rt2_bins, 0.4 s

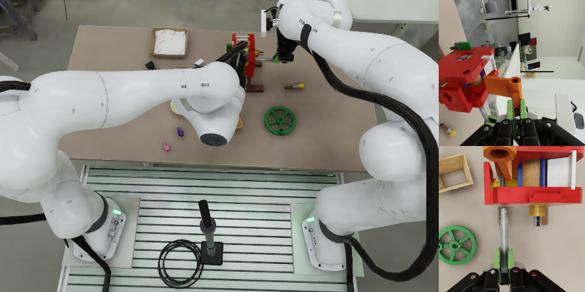R 492 -194 188, -1 26 -97, 100 3 0, 10. L 445 -75 269, 95 -22 -20, 20 0 98, 12. Camera -204 -17 1076, 38 0 -92, 4 -100 1

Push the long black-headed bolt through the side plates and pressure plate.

0 128 128 128 128 128 128 255 128 127 123 128 128 128 254
